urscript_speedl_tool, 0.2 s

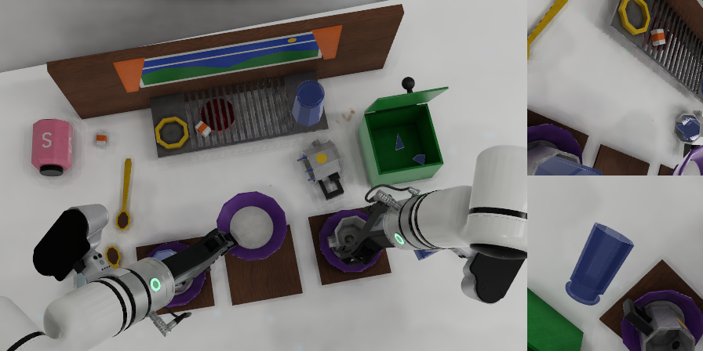R 126 841 178, -23 96 15, -56 -1 -83, 58. L -47 816 157, 51 74 43, 60 -67 44, 3. Camera 929, 0 96 29, 100 0 0

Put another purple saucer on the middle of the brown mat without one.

speedl(in_tool([0.000, 0.000, 0.000, 0.00, 0.00, 0.00]), a=5) # right
rq_move(19) # right
speedl(in_tool([-0.094, -0.131, 0.087, -0.19, 0.02, -0.13]), a=5) # left
rq_move(255) # left
